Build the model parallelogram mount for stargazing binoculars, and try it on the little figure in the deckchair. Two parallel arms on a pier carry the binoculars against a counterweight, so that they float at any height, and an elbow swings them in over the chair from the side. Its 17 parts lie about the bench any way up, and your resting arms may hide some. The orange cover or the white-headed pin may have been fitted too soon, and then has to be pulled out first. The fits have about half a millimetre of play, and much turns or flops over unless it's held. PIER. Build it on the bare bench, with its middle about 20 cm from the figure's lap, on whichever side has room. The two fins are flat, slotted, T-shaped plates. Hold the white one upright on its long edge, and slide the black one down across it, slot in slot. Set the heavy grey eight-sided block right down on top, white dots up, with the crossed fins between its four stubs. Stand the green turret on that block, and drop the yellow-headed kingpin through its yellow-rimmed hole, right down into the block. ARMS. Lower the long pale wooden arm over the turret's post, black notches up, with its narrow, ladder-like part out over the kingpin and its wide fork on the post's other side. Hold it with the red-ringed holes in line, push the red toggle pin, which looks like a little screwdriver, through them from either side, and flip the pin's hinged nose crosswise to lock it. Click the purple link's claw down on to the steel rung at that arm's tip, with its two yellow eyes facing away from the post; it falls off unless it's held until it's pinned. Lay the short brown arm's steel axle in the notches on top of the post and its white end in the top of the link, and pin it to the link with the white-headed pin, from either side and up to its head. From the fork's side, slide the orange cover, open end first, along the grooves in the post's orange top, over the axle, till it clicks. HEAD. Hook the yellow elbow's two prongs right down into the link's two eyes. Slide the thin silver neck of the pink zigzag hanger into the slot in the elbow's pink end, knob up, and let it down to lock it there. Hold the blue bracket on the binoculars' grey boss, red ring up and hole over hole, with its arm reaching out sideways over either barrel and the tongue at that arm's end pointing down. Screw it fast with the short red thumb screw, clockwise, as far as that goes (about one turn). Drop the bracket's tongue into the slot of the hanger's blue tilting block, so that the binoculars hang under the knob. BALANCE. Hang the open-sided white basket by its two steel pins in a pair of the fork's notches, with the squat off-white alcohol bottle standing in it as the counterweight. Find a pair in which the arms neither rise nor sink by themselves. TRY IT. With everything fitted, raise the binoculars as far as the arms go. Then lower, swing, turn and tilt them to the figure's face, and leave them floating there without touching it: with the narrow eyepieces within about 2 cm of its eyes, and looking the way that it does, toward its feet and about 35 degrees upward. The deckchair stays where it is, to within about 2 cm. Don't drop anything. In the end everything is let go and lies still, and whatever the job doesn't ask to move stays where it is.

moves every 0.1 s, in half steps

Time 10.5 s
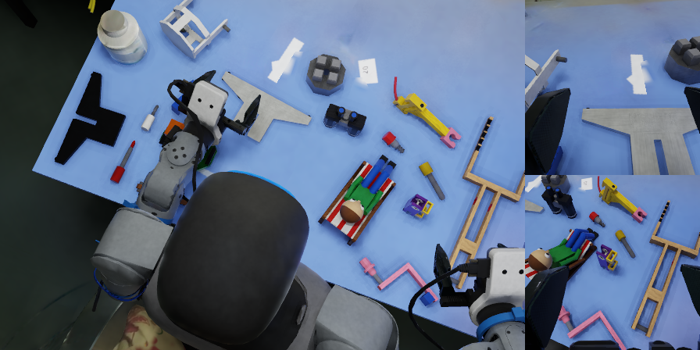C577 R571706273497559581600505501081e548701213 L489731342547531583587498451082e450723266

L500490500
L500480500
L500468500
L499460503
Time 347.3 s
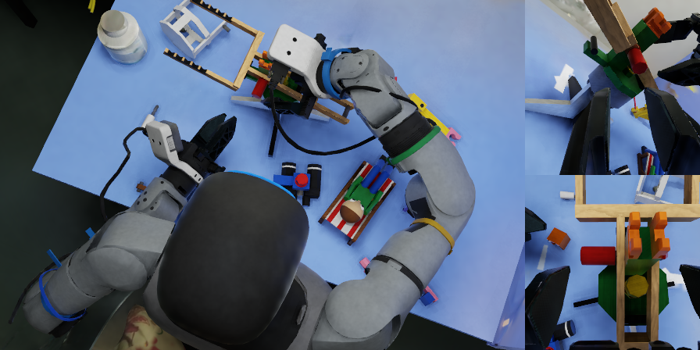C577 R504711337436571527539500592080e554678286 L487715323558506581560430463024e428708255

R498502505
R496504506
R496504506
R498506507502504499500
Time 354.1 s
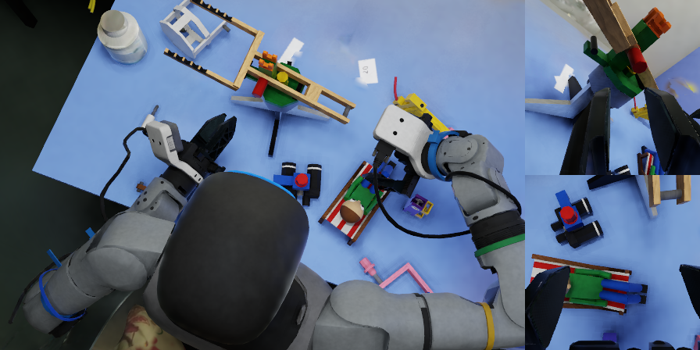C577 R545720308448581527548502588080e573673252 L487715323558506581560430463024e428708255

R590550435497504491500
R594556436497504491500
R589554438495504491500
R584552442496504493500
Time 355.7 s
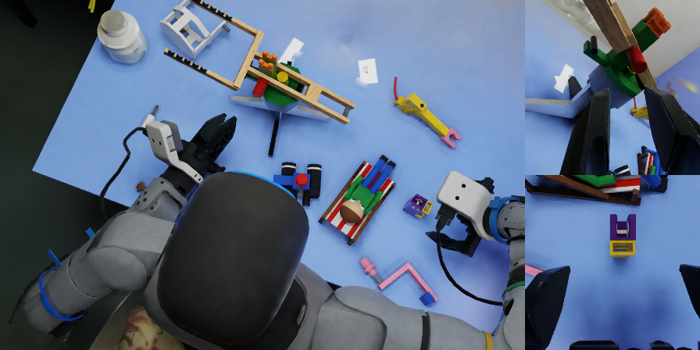C577 R570736289457587525551501586080e572674241 L487715323558506581560430463024e428708255

R501502497
hold
hold
hold
R499500498500500500460
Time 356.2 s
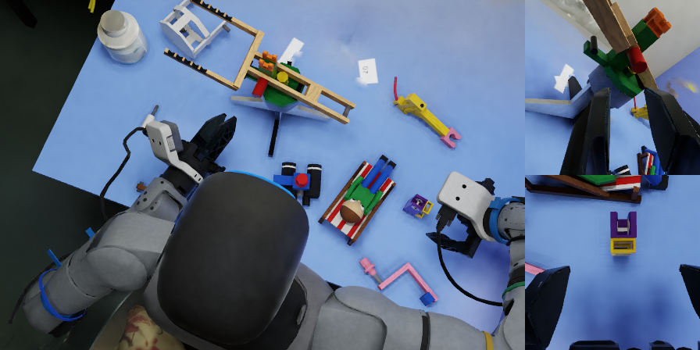C577 R570736289457587525552501586073e572674241 L487715323558506581560430463024e428708255

R500500500500500500460
R500500500500500500470
R500498500500500500489
hold
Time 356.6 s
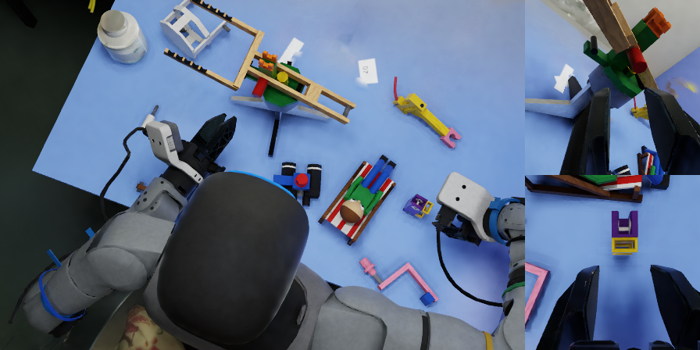C577 R570736289457587525552502586037e572674241 L487715323558506581560430463024e428708255

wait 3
R499508503
R495518504
R489532506
R487542506
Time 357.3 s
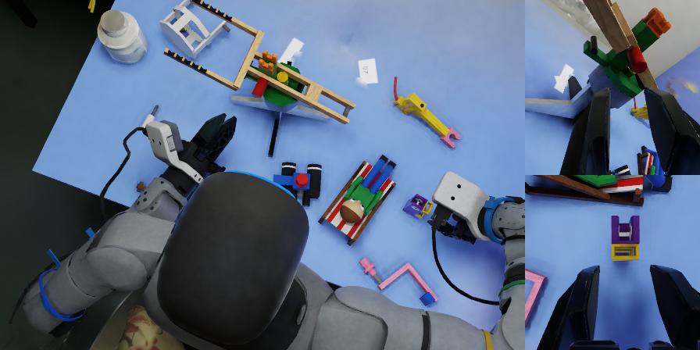C577 R569739290456586525551501586037e572676242 L487715323558506581560430463024e428708255

R487546506
R491544505
R493536504
R494532502
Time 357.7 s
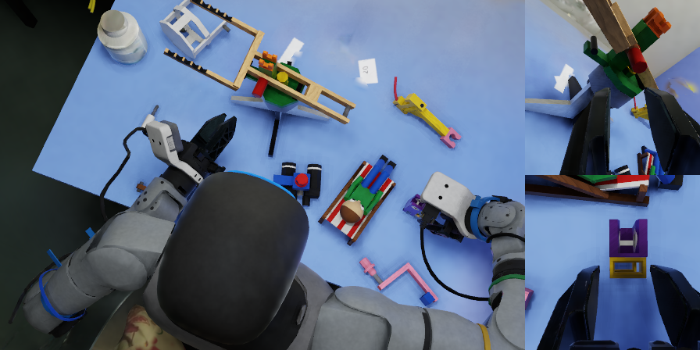C577 R567746291456586525551501586037e572681244 L487715323558506581560430463024e428708255

R494524500
R496520499
R497512499
R497508499
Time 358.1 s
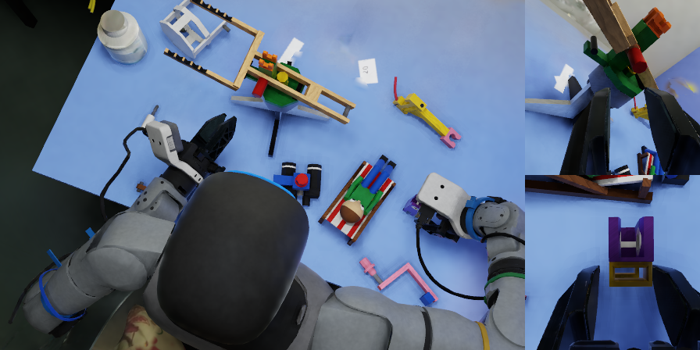C577 R566748291457587525552501586037e572683244 L487715323558506581560430463024e428708255

R497504499
R497504499
R497504499
R497504499
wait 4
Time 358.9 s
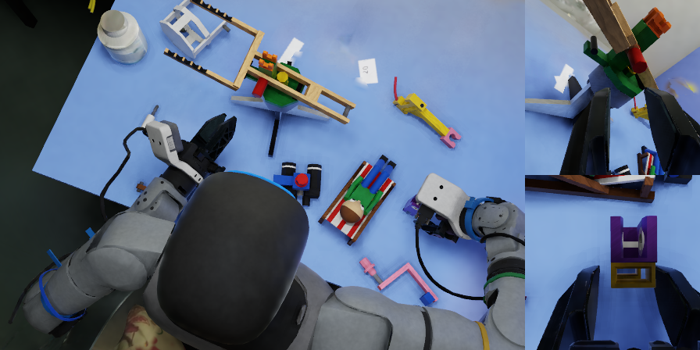C577 R566749291456587525552502586037e572683244 L487715323558506581560430463024e428708255

R500500500502500499463
R498500501502500499463
R498498501500500500477
R500498500500500500480
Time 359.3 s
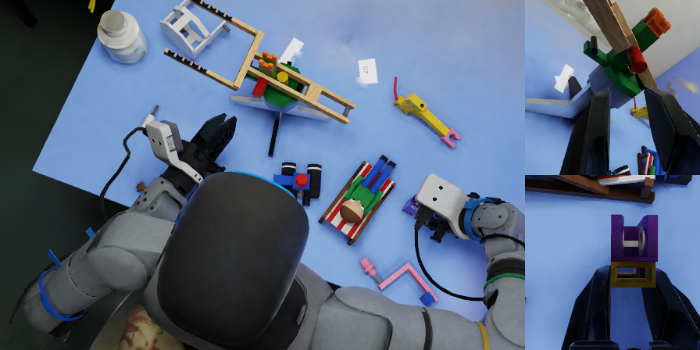C577 R566749291457586525552501586020e572683244 L487715323558506581560430463024e428708255

R500500500500500500480
R503500501500500500480
hold
hold
hold
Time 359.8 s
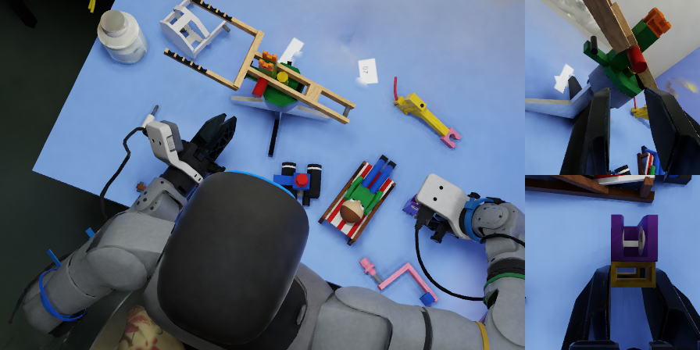C577 R566749291457586525552501586020e572683244 L487715323558506581560430463024e428708255

hold
R500488500 L508502499505502502500
R500478500 L516504499510506505500
R498466501 L535508498523512511500
R495462504 L547512496530516515500
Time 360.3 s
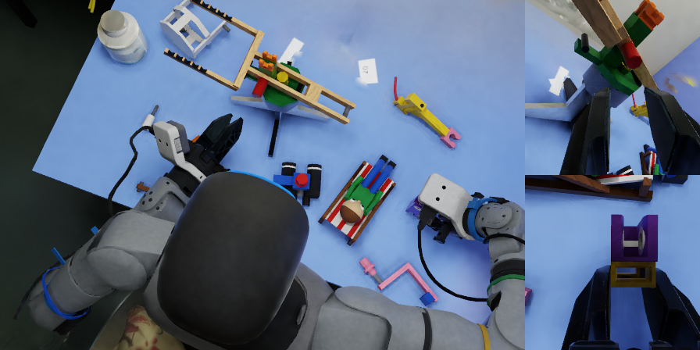C577 R567746291458587524551501586020e572680244 L491715323561502579561435454024e430710256

R492452513 L564518495543520521500
R486444522501498502490 L575524491549526526500
R473430543500492500490 L583526489554528528500
R461424560497488499490 L585528488553530531500
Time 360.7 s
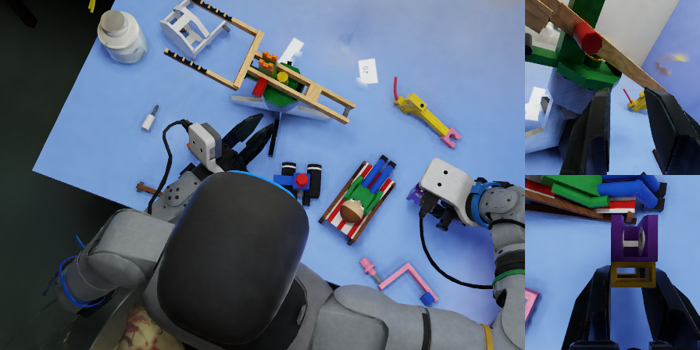C577 R564735296458588523549500587020e573676245 L503718322573489568560461430024e436717262

R450422576496488499490 L578528488550528527500
R442426579496488499490 L572526488544526525500
R437432581495490498490 L559522488536520519500
R434438580497492497490 L551518489531518517500
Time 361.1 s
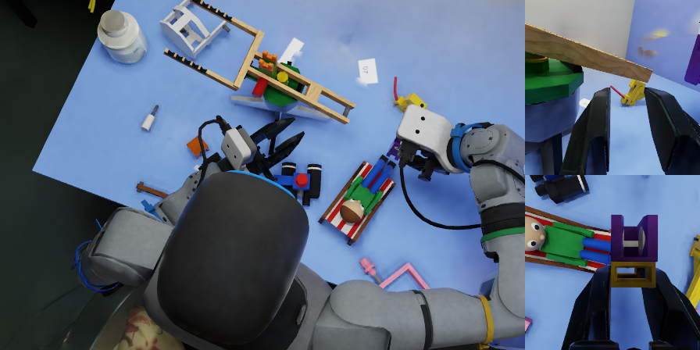C577 R553722312456588519541500591020e572675257 L515722321583485553552489415024e442721269

R431452570 L537512491523514511500
R435462563497500499490 L528508495515510507500
R440474548500500500490 L516502497507504502500
R446482540501500502490 L510498499
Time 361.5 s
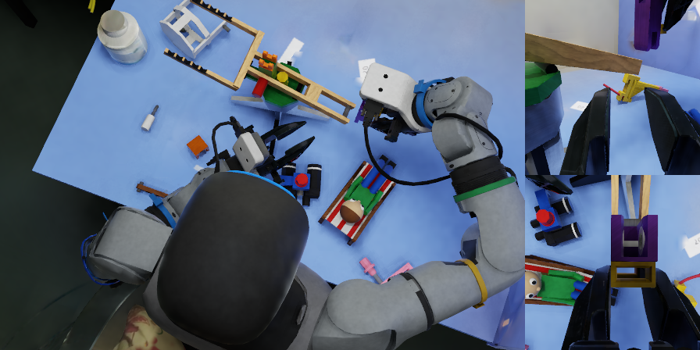C577 R541716322455588517538502592020e568674270 L518724320587485548548499412024e444722272

R463490527 L506496500
R470492523 L506494500
R486494513 L506494500
R492494507 L506494500
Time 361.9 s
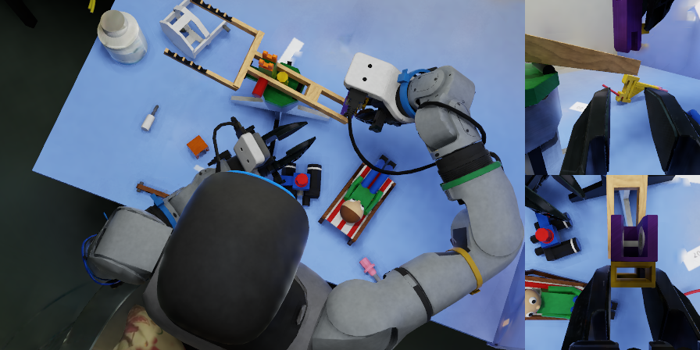C577 R537715325455588517539502592020e565674274 L518724320587484547548499412024e444722272

R498492505 L504494501
R496492506 L502498499
R498492505
R496492506
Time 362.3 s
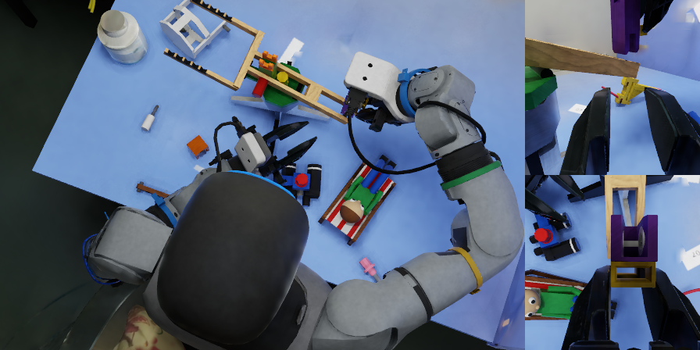C577 R537715325456588517539502592020e565674274 L519724320587484547548499412024e445722272

R497494503
R497496503
hold
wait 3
R500504500501498502490
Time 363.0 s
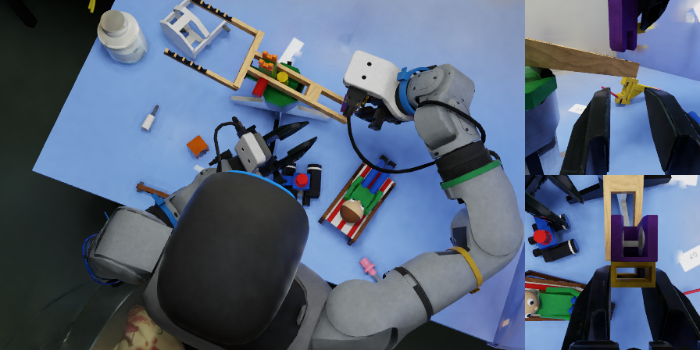C577 R536715326456588518539501592020e565674274 L519724320587484547548499412024e445722272

R500508500
R500510500
R500512500501500502490
R502510499
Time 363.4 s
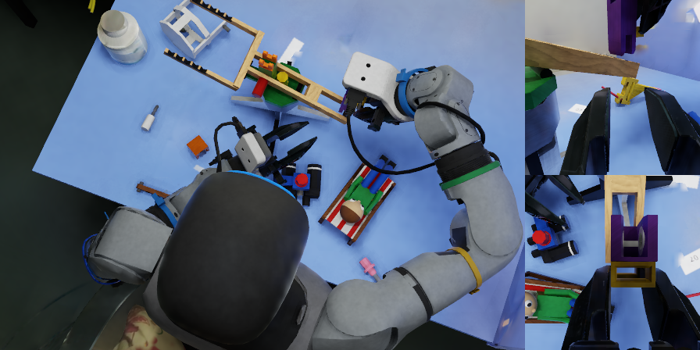C577 R536716326454587518538501593020e565675274 L519724320587484547548499412024e445722272

R502506499
hold
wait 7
R500502500
R500506500498500501490
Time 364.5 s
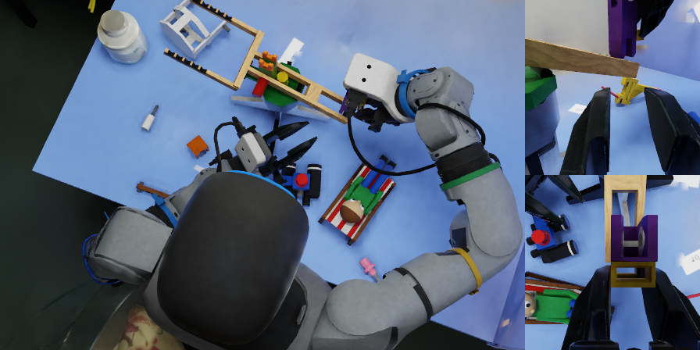C577 R536716326454587518538501592020e565675274 L519724320587484547548499412024e445722272

R500508500
R500508500
R501510497
R501510497
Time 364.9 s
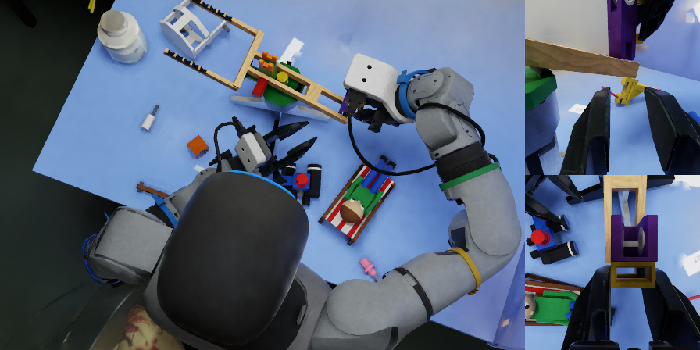C577 R536717326453587518538502592020e565676274 L519724320587484547548499412024e445722272

R500512500
R500510500
R500510500
R502510499
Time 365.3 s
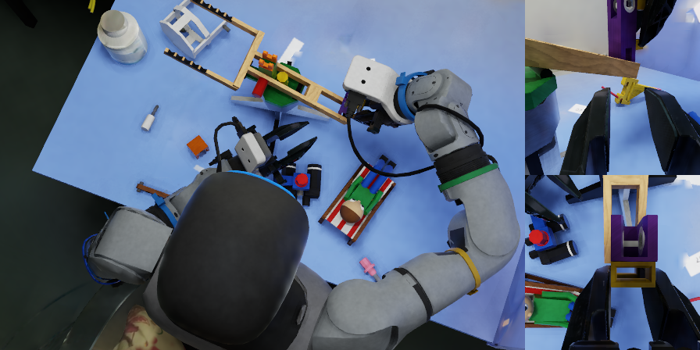C577 R536719326453587517538502592020e565677274 L519724320587484547548499412024e445722272

R502510499
R502512499
R502510499
R500510500
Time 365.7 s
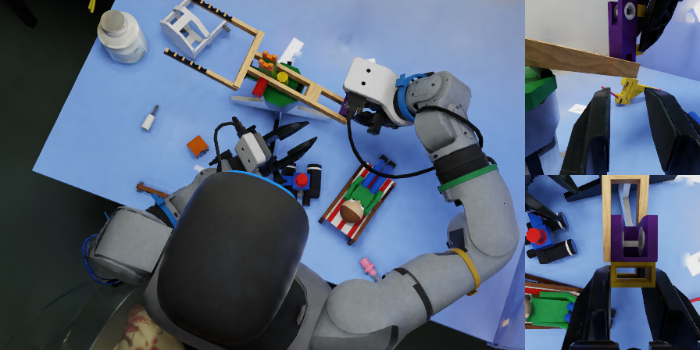C577 R536720326453587518538502592020e565677274 L519724320587484547548499412024e445722272

R500510500
R500512500
R500510500
R500510500
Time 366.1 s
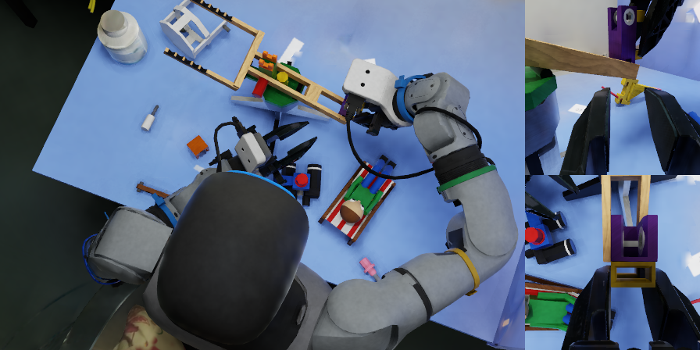C577 R536721326453587518538502592020e565678274 L519724320587484547548499412024e445722272

R500512500
R500512500
R499512498
R499510498
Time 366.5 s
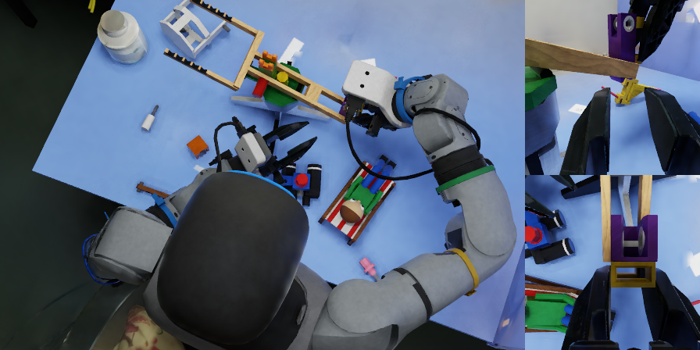C577 R536723326453587518539502592020e565679274 L519724320587484547548499412024e445722272

R499508498
R500506500
R499504498
R499504498
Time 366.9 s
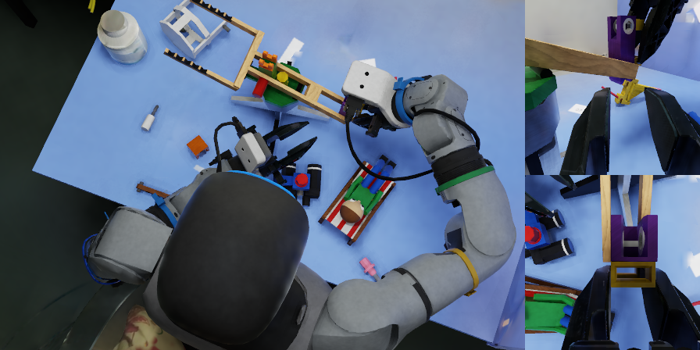C577 R536723326453587518538502592020e565679274 L519724320587484547548499412024e445722272

R499504498
R499504498
R499504498
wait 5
L486496496500506506521
L474492492500510513521
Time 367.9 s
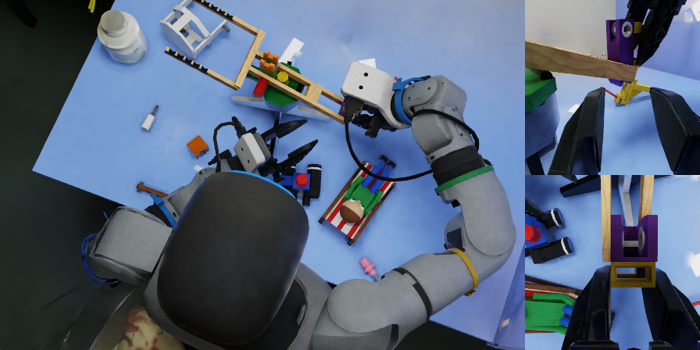C577 R536724326454587518538502592020e565679274 L518723319588485545546501411037e442720272

L445486487498518524512
L426480483495522529500
L406472477496530537500
L398464474495534540500
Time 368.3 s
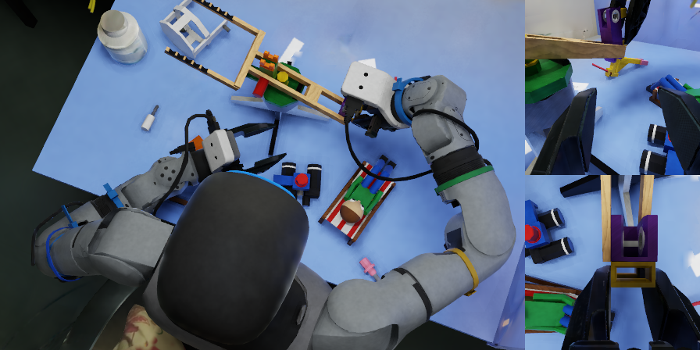C577 R536724326454587518538502592020e565679274 L504722315595506530530506405043e427709274

L392472474496536544500
L390478476498536543500
L390496481502536542500
L387508486503536541500
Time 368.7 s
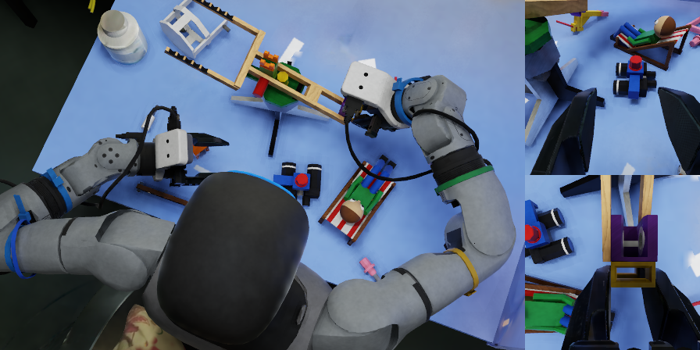C577 R536724326454587518538502592020e565679274 L484722307594535505504505400043e415687275

L385534491506536542500
L385550491505536545500
L390564489505534545500
L394570486503532546500e502504506
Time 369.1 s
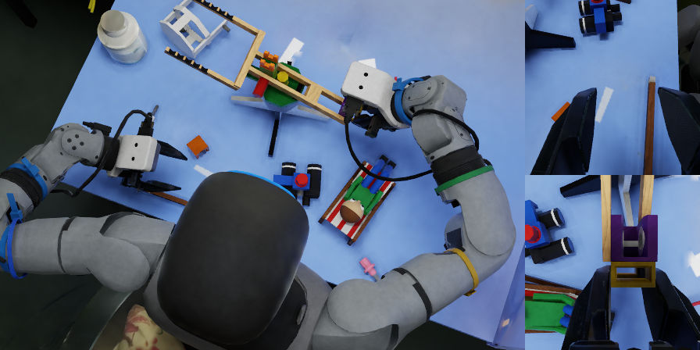C577 R536724326454587518538502592020e565679274 L466731303582556485480504402043e414682275

L409562489500524538500e502512506
L420554489498520532500
L440540493498512524500
L454528497500508517500
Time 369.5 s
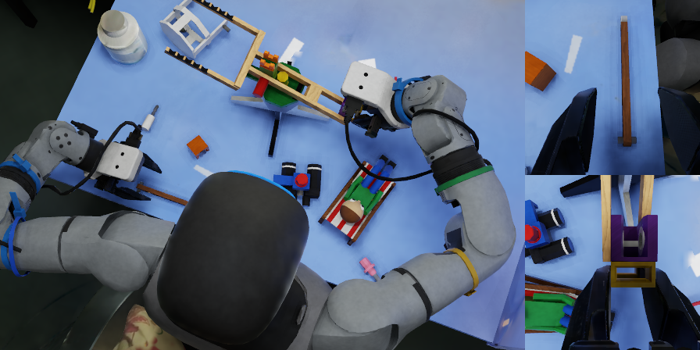C577 R536724326454587518538502592020e565679274 L455739301569568475467499406043e415684275

L473514501501502510500
L482506504500500506500
L490502508
L490502508
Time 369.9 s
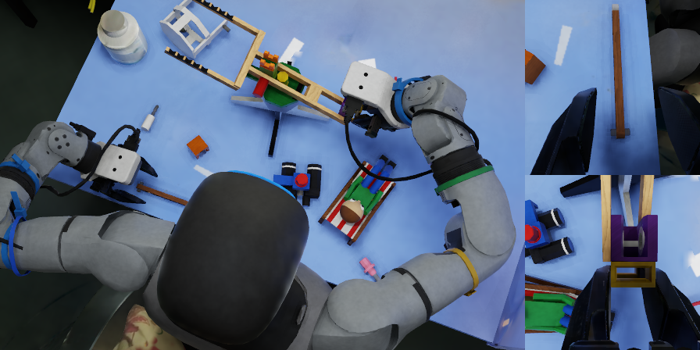C577 R536724326454587518538502592020e565679274 L454740300567569473465498406044e415684276

L491500510
L491500510501496504500
L492500509
L496498508
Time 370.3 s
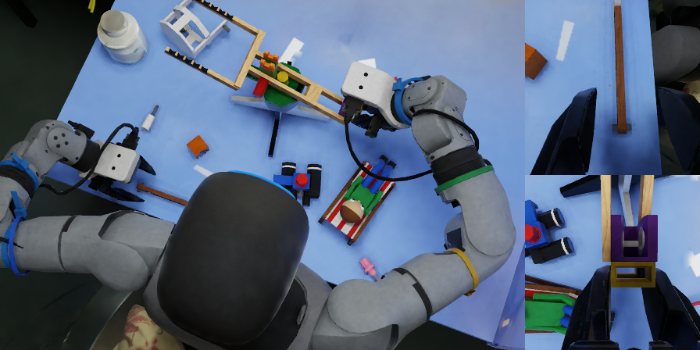C577 R536724326454587518538502592020e565679274 L453740301566570474466498406044e415684276

L497498503
hold
hold
hold
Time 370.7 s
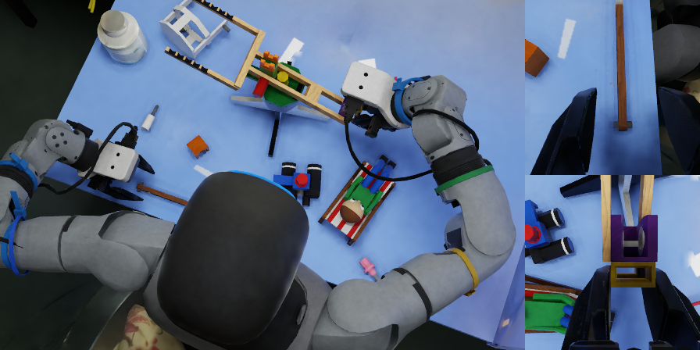C577 R536724326454587518538502592020e565679274 L453740301566570475466498406044e415684276

hold
L506508498500500500481
L512516498500500500481
L520532491500500500488
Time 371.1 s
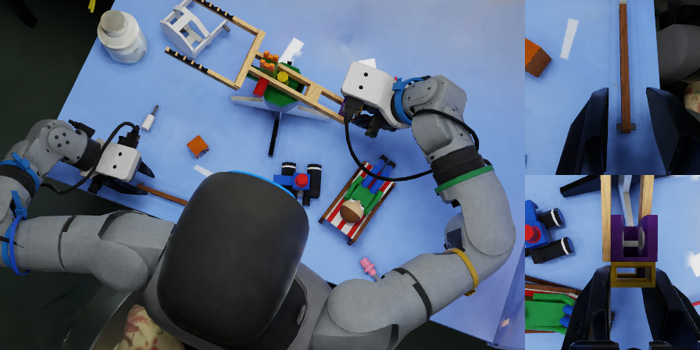C577 R536724326454587518538502592020e565679274 L454741302567570476467499406026e415685276

L525542485
L526544483
L522542484
L518536483
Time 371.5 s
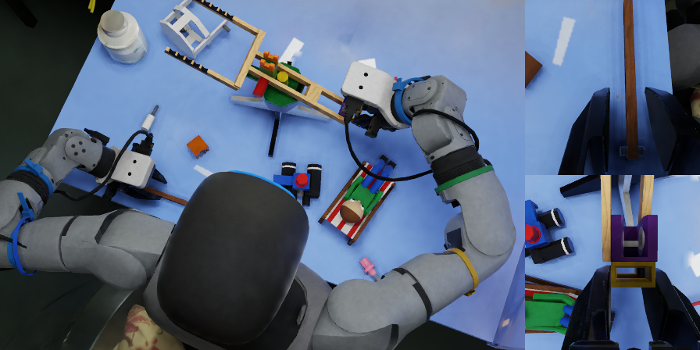C577 R536724326454587518538502592020e565679274 L458747300567570476467500405025e416690276

L514532485
L509526489
L508520491
L506512492
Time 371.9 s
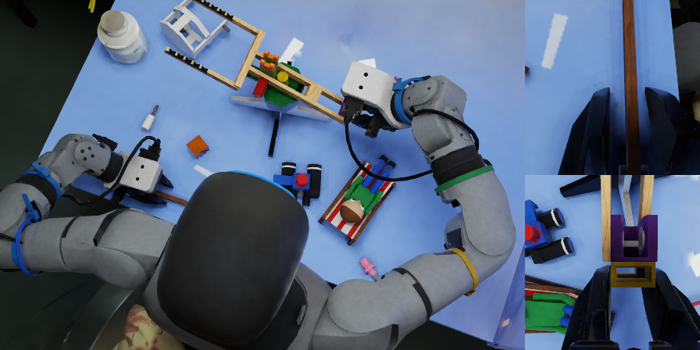C577 R536724326454587518538502592020e565679274 L460751299567570476467499406025e417693276

L504508492
L502504495
L502502495
L502502495
L502502495
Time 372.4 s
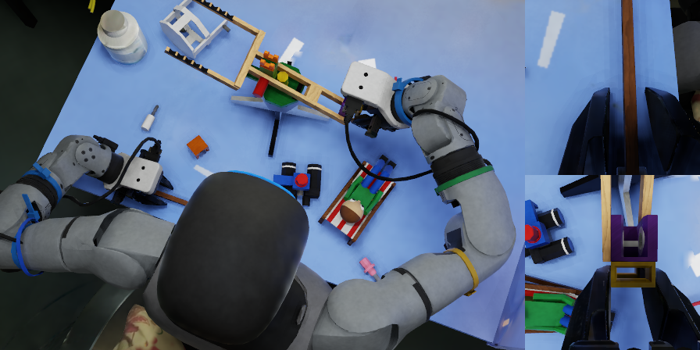C577 R536724326454587518538502592020e565679274 L460752299567571476467498406025e417693276

L503502497
hold
hold
hold
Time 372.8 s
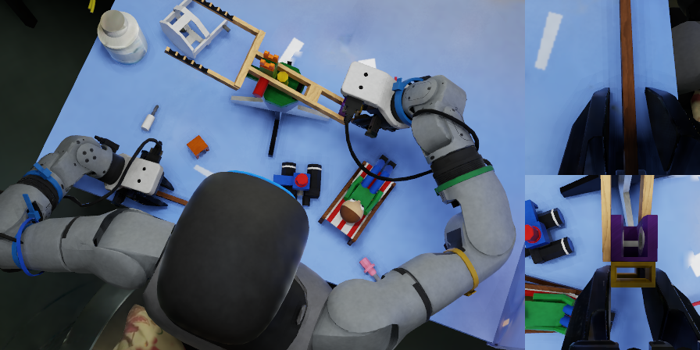C577 R536724326454587518538502592020e565679274 L460752299567570475467498406025e417693276

hold
L500500500500498500475
L500500500500500500475
L500500500500500500488
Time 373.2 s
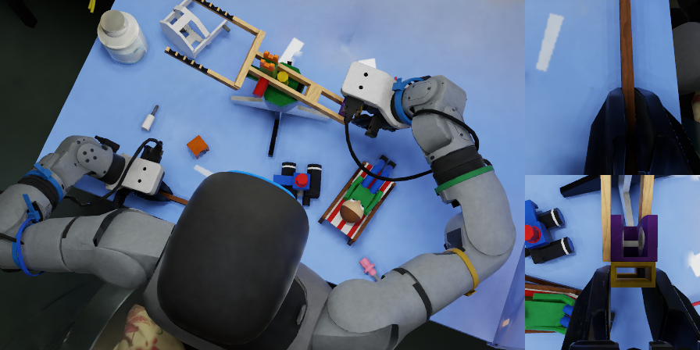C577 R536724326454587518538502592020e565679274 L460752299567570476467499406007e417693276

L499500498500500500493
L498500501500500500493
L500500500500500500493
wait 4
L498490501
L498480501
L501468502
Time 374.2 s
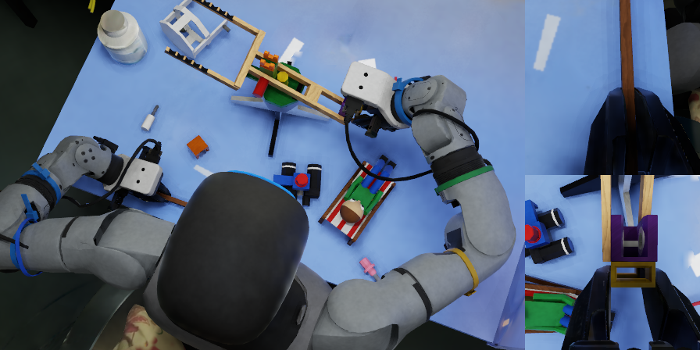C577 R536724326454587518538502592020e565679274 L459750298566571475466498406007e417692276

L504460505
L510460511
L515460520
L528474533
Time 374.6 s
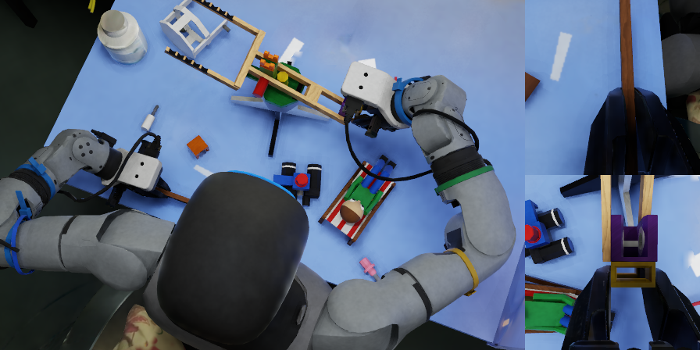C577 R536724326454587518538502592020e565679274 L461744300566571475466498406007e416687277

L534486539
L542482536501498502493
L540470524498500507493
L550444523499502511493
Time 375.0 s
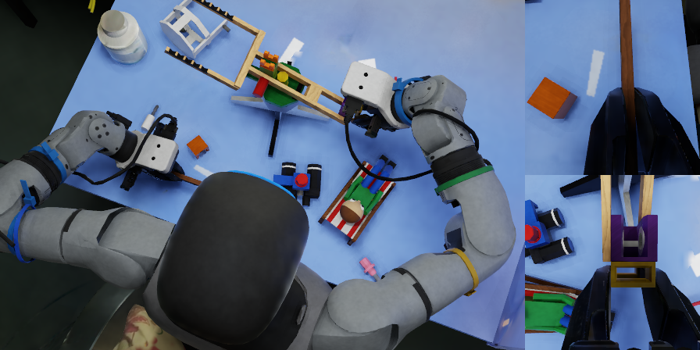C577 R536724326454587518538502592020e565679274 L467740306564573476466499406007e417686282

L562424527504502511493
L564416527504500511493
L558420520504500511493
L548434515501498510493
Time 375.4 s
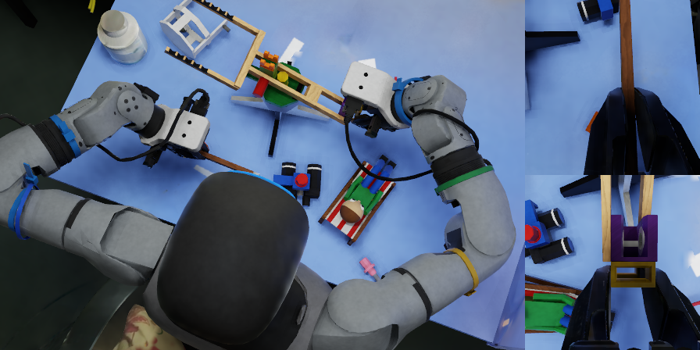C577 R536724326454587518538502592020e565679274 L478726311559578479464502407007e419680291

L537450509499498511493
L531462504495498510493
L527468505496500512493
L530470507496500512493
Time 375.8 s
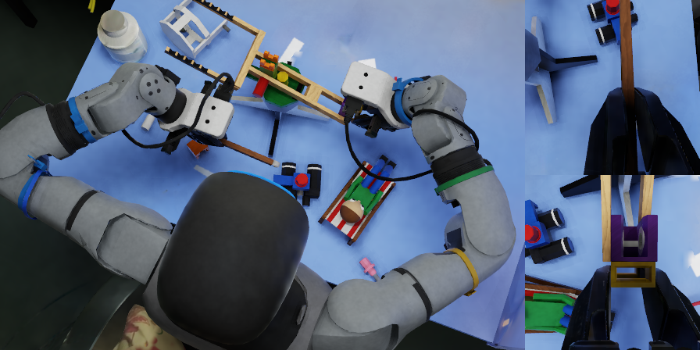C577 R536724326454587518538502592020e565679274 L486717313557580479463502407007e424680299

L531470510499498515493
L536468517501498516493
L541464522502498518493
L551462531503496520493
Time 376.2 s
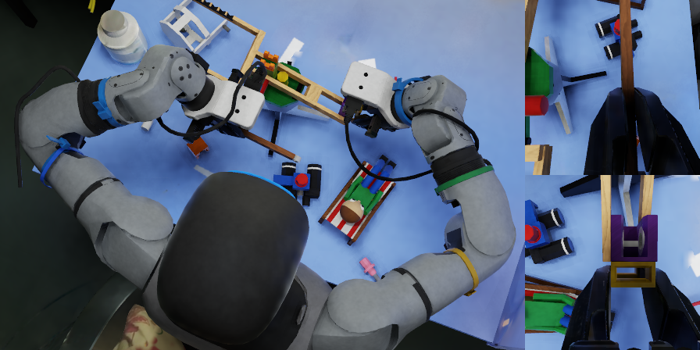C577 R536724326454587518538502592020e565679274 L494709315550584478459501409007e434680309

L560460539505494521493
L561464549505494520493
L561468555504494518493
L552478567504494511493
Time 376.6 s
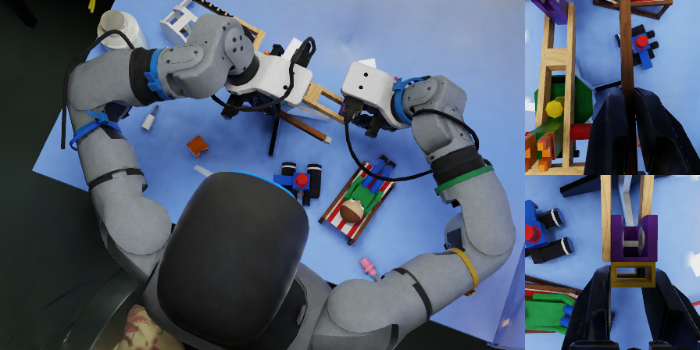C577 R536724326454587518538502592020e565679274 L506703322541589479459498409007e450674318

L546484573504494507493e556458510
L535490572505494502493e541464503
L531490559
L525492542
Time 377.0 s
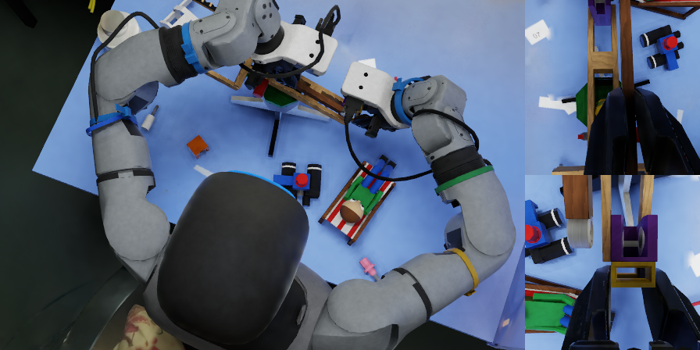C577 R536724326454587518538502592020e565679274 L512703332539590480460497408007e458670319

L521486535
L513482525507498496493
L509484520509498497493e505482496
L506484517509498497493e501482497
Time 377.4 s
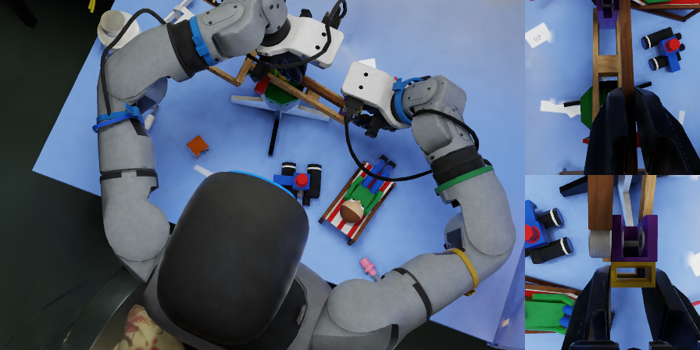C577 R536724326454587518538501592020e565679274 L513703333538590478459495409007e461669320

L506484517509496495493
L506484517509496495493
L506484517509496495493
L503486516509496497493
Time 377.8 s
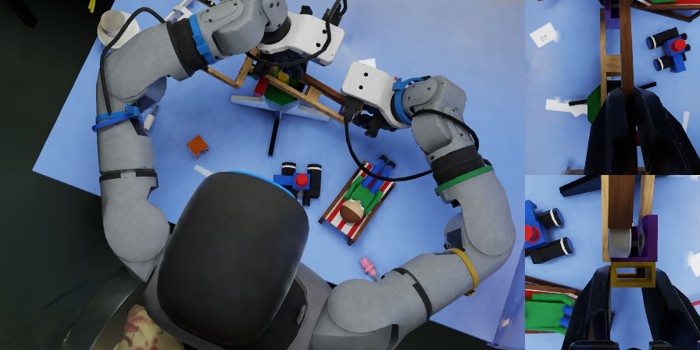C577 R536724326454587518538501592020e565679274 L514703335539590481461497408007e461668319

L503486508506498498493
L502490499
L502496499
L499498498
